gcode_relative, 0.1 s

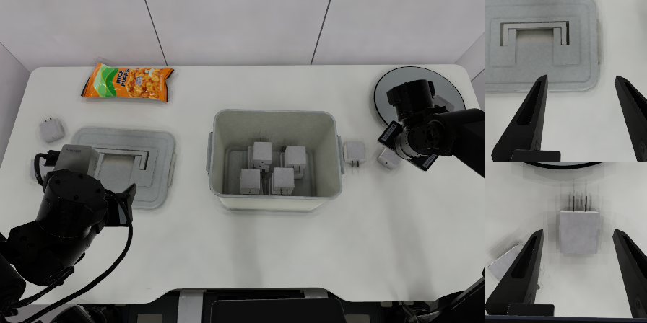R 366 -319 62, 35 -27 -90, -62 -78 -1, 61. L 238 247 173, 70 -4 -71, -6 -100 -1, 61. Camera 77 27 673, 38 0 -92, 0 -100 0

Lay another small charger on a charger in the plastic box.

T1 G91 G1 X0.9 Y-1.4 Z-9.4 A0.0 B0.3 C-0.1 S62.4
T2 G91 G1 X0.0 Y0.0 Z0.0 A0.0 B0.0 C0.0 S61.1
